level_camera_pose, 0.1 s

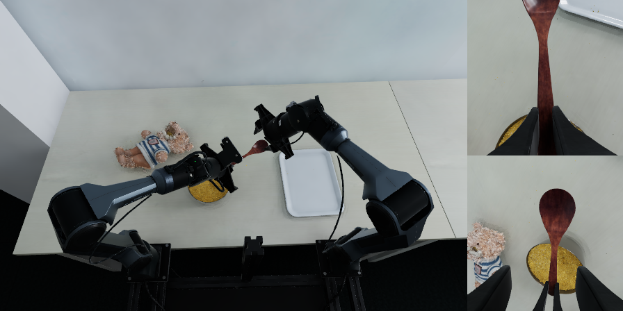R 80 671 435, -34 91 24, 52 39 -76, 49. L -22 754 392, 39 78 49, 55 23 -80, 14. Camera 931, -1 87 49, 100 1 0
R520668359466591524552539424049 L494688348539578549555523420014

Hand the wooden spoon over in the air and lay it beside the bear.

R525661357463589527551544426050 L494688348539578549555523420000
